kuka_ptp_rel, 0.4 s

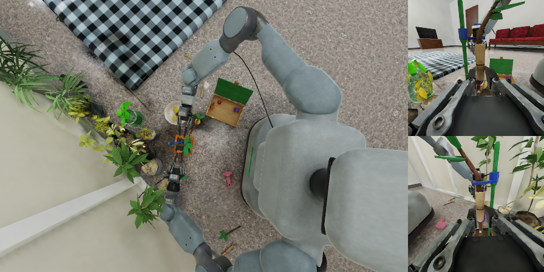R joints 2 41 -87 71 72 44 -51, 412 -82 295, 2 98 -20, 100 -3 0, 19. L joints 25 -53 46 -57 -62 -39 67, 412 5 279, -3 -100 0, -100 3 0, 19. Camera 286 -44 1251, 2 -6 -100, -99 -15 -1

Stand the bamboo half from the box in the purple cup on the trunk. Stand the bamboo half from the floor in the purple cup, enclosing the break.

R: PTP_REL {A1 -3.47, A2 0.10, A3 5.56, A4 -1.30, A5 -0.80, A6 -1.02, A7 -2.47}
R: GRIP(12.4)
L: PTP_REL {A1 1.44, A2 -0.42, A3 -3.01, A4 0.12, A5 1.54, A6 0.94, A7 0.69}
L: GRIP(12.3)
